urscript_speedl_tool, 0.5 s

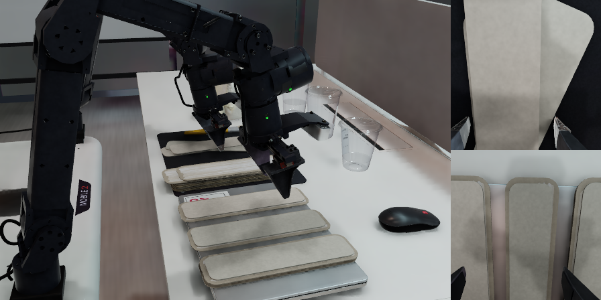R 83 370 718, 23 97 6, 29 0 -96, 81. L -23 454 1096, 23 97 7, 33 -1 -94, 72. Camera 475, 0 40 92, 100 0 0

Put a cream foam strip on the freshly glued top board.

speedl(in_tool([0.000, 0.000, 0.000, 0.00, 0.00, 0.00]), a=5) # right
rq_move(22) # right
speedl(in_tool([0.000, 0.000, 0.000, 0.01, 0.00, 0.01]), a=5) # left
rq_move(104) # left
